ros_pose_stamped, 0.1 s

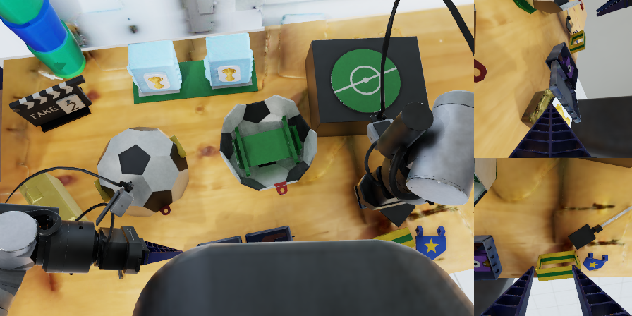R 252 -259 140, 0 -1 -100, 18 -98 1, 55. L 178 113 65, -2 -91 -41, -43 -36 83, 0. Camera 139 2 888, 26 -1 -97, -4 -100 0
right_pose: {position: {x: 0.2518, y: -0.2586, z: 0.1398}, orientation: {x: 0.996, y: 0.091, z: -0.001, w: 0.004}}
right_gripper: {position: 0.0551}
left_pose: {position: {x: 0.1783, y: 0.1130, z: 0.0649}, orientation: {x: 0.818, y: -0.188, z: 0.112, w: 0.532}}
left_gripper: {position: 0.0000}

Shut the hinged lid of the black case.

right_pose: {position: {x: 0.2517, y: -0.2584, z: 0.1395}, orientation: {x: 0.996, y: 0.092, z: -0.001, w: 0.004}}
right_gripper: {position: 0.0547}
left_pose: {position: {x: 0.1857, y: 0.1083, z: 0.0549}, orientation: {x: 0.837, y: -0.197, z: 0.103, w: 0.500}}
